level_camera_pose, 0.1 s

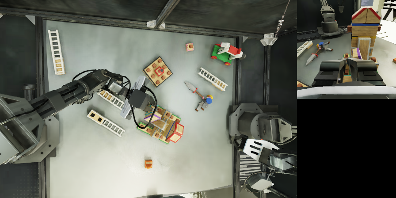R 470 517 -175, 0 100 -1, 94 0 -35, 49. L 172 596 -53, 86 26 -44, -46 1 -89, 0. Camera 711, 24 97 -4, 97 -24 0
R618629206500600499594500465049 L543649237586526456454501411000

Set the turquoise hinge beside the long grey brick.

R618629206500600499594500465050 L541648232585526455454499411000
